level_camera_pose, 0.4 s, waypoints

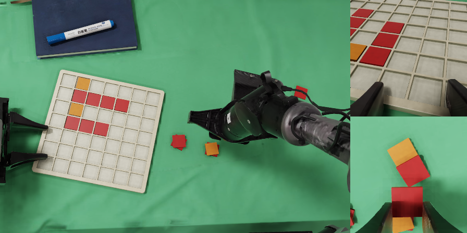R 189 817 245, -4 99 13, 99 6 -15, 24. L -162 849 220, 94 35 7, 8 -2 -100, 50. Camera 865, 11 94 31, 99 -11 0
R547704311496599513599506485024 L459712305594535507508498400050

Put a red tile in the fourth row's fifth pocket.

R513704309490599505598511482017 L456719305589545507509498400050
